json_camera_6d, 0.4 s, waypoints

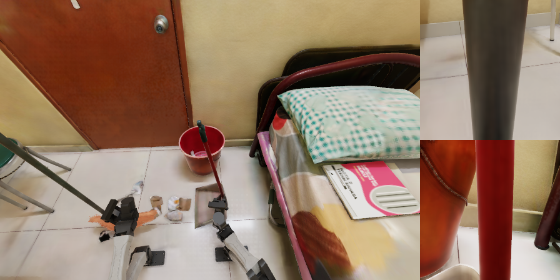R 80 348 1047, 16 -76 63, 97 -1 -26, 17. L -541 411 890, -97 3 25, 15 -75 65, 15. Camera 1209, 0 -63 -78
{"right": {"position": [0.080, 0.348, 1.047], "rotation": [-0.200, -0.651, -0.732, 0.967, -0.009, -0.256], "gripper": 0.017}, "left": {"position": [-0.541, 0.411, 0.890], "rotation": [-0.207, -0.664, -0.719, 0.147, -0.747, 0.648], "gripper": 0.015}}

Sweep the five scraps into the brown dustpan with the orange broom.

{"right": {"position": [0.080, 0.348, 1.047], "rotation": [-0.199, -0.651, -0.733, 0.967, -0.008, -0.255], "gripper": 0.000}, "left": {"position": [-0.489, 0.371, 0.938], "rotation": [-0.188, -0.721, -0.667, 0.466, -0.664, 0.586], "gripper": 0.000}}
